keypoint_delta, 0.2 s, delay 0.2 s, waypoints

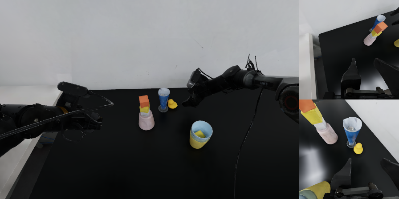R 156 531 472, -56 78 28, 45 0 89, 78. L -200 396 274, 17 81 56, 95 3 -32, 55. Camera 629, -3 75 66, 100 4 0

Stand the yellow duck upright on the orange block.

R489523510496494495481495492 L492502483495489522491491509
